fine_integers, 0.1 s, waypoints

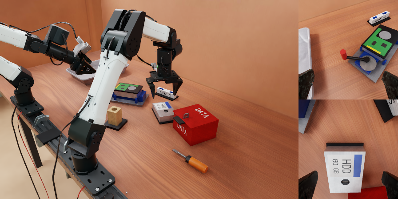R 431 -150 82, 3 0 -100, 87 -49 3, 91. L 284 172 157, 81 -23 -53, -35 -93 -13, 91. Camera -183 -695 521, 60 62 -50, 72 -70 0
43136,-14969,8227,27002,15750,404,9069,28439,17204,15678,26345,-5861,14878,9100

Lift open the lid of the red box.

41038,-16418,12227,27382,14623,1373,9100,31314,14423,15678,26764,-7649,13697,9100
